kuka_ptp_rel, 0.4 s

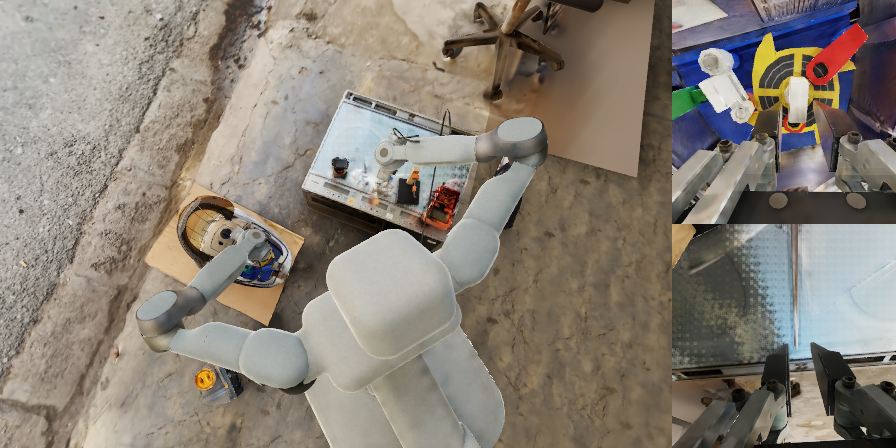R joints 28 28 -92 107 -35 -26 -69, 455 -418 291, 30 -43 -85, 82 57 0, 18. L joints -2 -44 81 -95 -146 0 -54, 397 214 122, 11 5 -99, 41 -91 0, 23. Camera 23 89 1531, 23 -13 -96, -49 -87 0

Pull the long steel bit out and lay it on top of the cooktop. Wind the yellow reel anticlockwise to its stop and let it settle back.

R: PTP_REL {A1 0.29, A2 -0.15, A3 0.09, A4 0.23, A5 -0.02, A6 0.12, A7 -0.29}
R: GRIP(18.0)
L: PTP_REL {A1 -0.50, A2 0.33, A3 0.98, A4 -0.47, A5 2.68, A6 2.56, A7 1.18}
L: GRIP(39.3)
